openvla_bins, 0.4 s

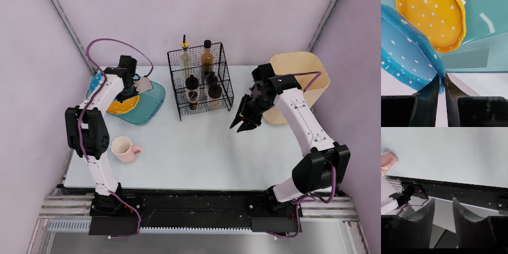R 165 -2 840, -40 35 85, 85 49 20, 26. L -311 -130 1022, -21 11 97, 40 91 -2, 6. Camera 943, -4 -52 -86

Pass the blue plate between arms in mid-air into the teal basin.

128 128 128 128 128 128 78 127 141 155 128 126 128 0
